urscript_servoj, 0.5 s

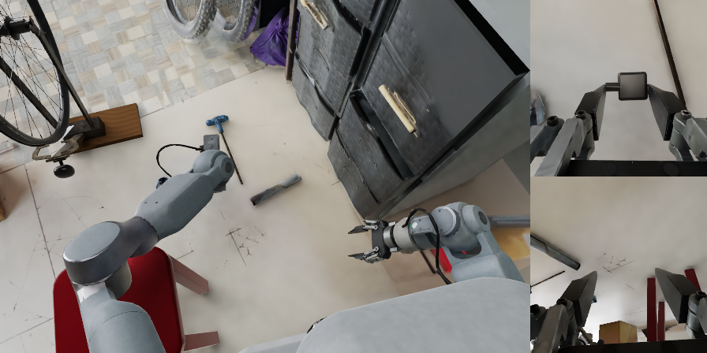R joints -91 61 40 122 154 23 79, 256 -183 242, 16 52 -84, -96 29 -1, 59. L joints 7 -67 61 -59 -102 27 -40, 616 143 100, 42 4 -90, -10 -99 -10, 40. Camera 114 81 1194, 37 -8 -93, -21 -98 0
servoj([-1.5864, 1.0628, 0.6939, 2.1375, 2.6943, 0.3941, 1.3734]) # right
rq_move(106) # right
servoj([0.1290, -1.1674, 1.0726, -1.0376, -1.7888, 0.4768, -0.6941]) # left
rq_move(154) # left

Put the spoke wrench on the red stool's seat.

rq_move(105) # right
servoj([-0.0552, -1.1748, 1.2720, -1.0941, -1.6302, 0.6475, -0.5249]) # left
rq_move(255) # left
